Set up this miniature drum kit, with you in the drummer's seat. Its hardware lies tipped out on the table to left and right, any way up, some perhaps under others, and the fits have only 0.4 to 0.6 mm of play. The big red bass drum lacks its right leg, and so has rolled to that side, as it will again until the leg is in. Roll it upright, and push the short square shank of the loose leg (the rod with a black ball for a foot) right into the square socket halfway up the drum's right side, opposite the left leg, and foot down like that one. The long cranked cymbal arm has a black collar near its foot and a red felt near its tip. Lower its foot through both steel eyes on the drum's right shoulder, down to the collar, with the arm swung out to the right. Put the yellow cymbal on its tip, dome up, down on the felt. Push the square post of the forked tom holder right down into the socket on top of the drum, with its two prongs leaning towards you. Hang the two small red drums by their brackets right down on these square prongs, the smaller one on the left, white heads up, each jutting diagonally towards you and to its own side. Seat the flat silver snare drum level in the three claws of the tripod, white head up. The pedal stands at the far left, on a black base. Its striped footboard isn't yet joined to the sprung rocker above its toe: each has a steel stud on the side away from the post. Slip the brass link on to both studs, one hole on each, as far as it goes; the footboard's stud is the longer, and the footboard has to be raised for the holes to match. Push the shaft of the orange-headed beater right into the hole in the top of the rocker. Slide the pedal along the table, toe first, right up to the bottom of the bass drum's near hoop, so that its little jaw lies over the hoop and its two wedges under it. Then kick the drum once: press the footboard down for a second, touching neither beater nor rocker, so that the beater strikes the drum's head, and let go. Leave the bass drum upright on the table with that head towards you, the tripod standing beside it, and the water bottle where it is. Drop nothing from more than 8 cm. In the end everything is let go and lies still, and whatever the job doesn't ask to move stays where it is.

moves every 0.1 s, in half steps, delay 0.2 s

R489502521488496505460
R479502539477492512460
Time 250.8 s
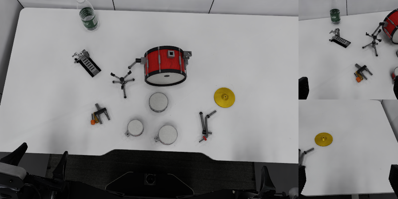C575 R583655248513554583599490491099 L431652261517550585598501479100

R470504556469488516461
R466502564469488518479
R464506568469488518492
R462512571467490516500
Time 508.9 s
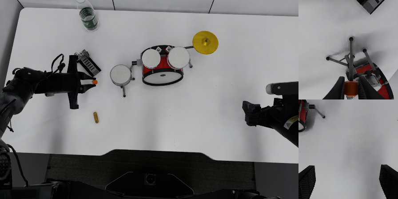C575 R569650291492582557599502510076 L450687320557576531500462593015

L480484569506480474490
L480484563506482476490
L476484566509480477490
L474486564509482477490
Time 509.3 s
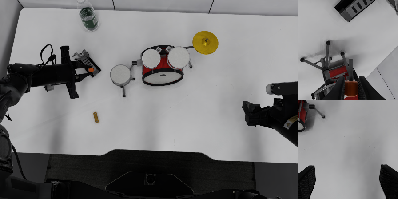C575 R569650291492582557599502510076 L446687331562568540483462591015

L472486562509482479490
L483484543507490486490
L488486535507492488490
L490488531507494490490
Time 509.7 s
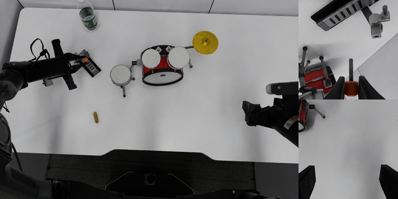C575 R569650291492582557599502510076 L441688339562561549468463587015

L488490533507494490490
L490488531507496490490
L492488527507496492490
L495488522508498493490
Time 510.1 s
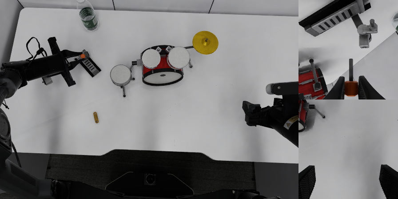C575 R569650291492582557599502510076 L438689343562559552462464585015

L497490520508500493490
L497494518508500493490
L497494518506500496490
L501488516506502496490
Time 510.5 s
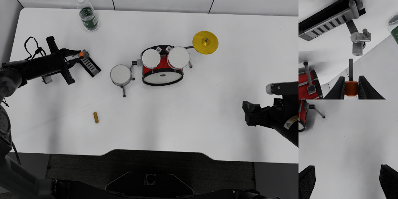C575 R569650291492582557599502510076 L436691345562557554460464584015

L503484514506502496490
L501484512506502496490
L501484512506500498490
L501484512506500498490
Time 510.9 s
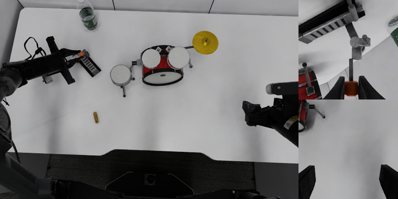C575 R569650291492582557599502510076 L436692346562556554459464584015

L503486512506500498490
L503486510
L502490506
L504494502
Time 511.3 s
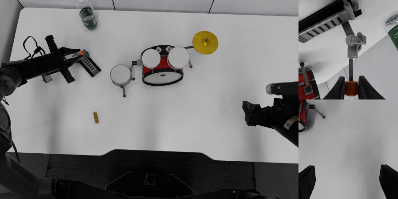C575 R569650291492582557599502510076 L436691347562555556459463583015

L504498498
hold
hold
hold
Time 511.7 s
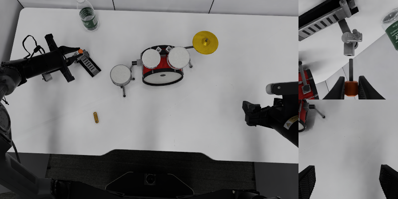C575 R569650291492582557599502510076 L436690348563554556458462583015

hold
L502502498502500502490
L504504498504498502490
L502506498
L500506498
L498504500
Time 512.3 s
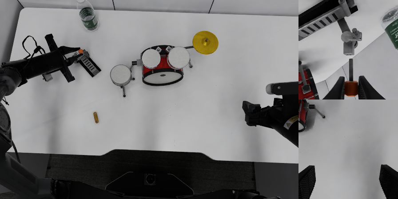C575 R569650291492582557599502510076 L436690348563553557458461582015

L500506498
L500506498
L498506498
L498504500
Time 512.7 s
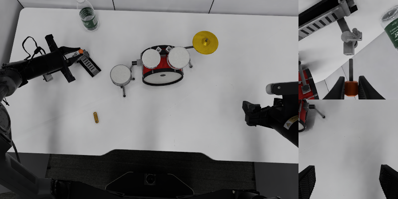C575 R569650291492582557599502510076 L436690348563552558458460582015

hold
hold
hold
hold
